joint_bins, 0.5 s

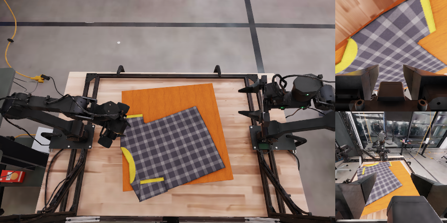R joints -3 35 64 -47 4 1, 25 -240 374, 12 94 -33, 99 -13 0, 80. L joints -4 58 51 -51 1 24, -18 201 181, -5 -54 -84, 89 -41 21, 41. Camera -307 19 1024, 41 0 -91, 1 -100 0

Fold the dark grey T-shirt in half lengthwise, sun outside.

128 128 128 128 128 128 255 176 151 140 118 135 102 133
